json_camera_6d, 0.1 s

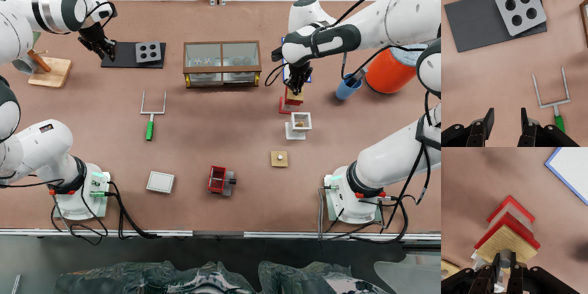R 311 -227 1050, 18 58 79, 80 -55 23, 18. L -428 -340 981, 0 35 93, 97 24 -10, 41. Camera 1034, -1 -36 -93
{"right": {"position": [0.311, -0.227, 1.050], "rotation": [-0.569, -0.597, 0.566, 0.803, -0.551, 0.225], "gripper": 0.018}, "left": {"position": [-0.428, -0.340, 0.981], "rotation": [0.262, -0.903, 0.342, 0.965, 0.244, -0.096], "gripper": 0.041}}

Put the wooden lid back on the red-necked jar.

{"right": {"position": [0.311, -0.225, 1.055], "rotation": [-0.568, -0.598, 0.566, 0.803, -0.553, 0.223], "gripper": 0.000}, "left": {"position": [-0.428, -0.340, 0.981], "rotation": [0.262, -0.903, 0.342, 0.965, 0.244, -0.096], "gripper": 0.040}}
